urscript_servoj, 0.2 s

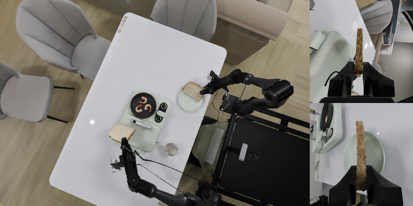R joints -33 89 -24 77 52 -79, 269 -279 69, 55 53 -64, -10 -72 -68, 12. L joints 4 125 -112 -56 51 -13, 574 173 210, 58 -61 -54, 33 -43 84, 14. Camera 465 22 1137, 5 -11 -99, -92 -39 0
servoj([-0.5840, 1.5505, -0.4222, 1.3525, 0.9145, -1.3828]) # right
rq_move(219) # right
servoj([0.0711, 2.1826, -1.9517, -0.9803, 0.8817, -0.2274]) # left
rq_move(212) # left

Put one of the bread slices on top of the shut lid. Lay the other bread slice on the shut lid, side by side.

rq_move(226) # right
servoj([0.0713, 2.1998, -1.9154, -1.0635, 0.8996, -0.1781]) # left
rq_move(217) # left
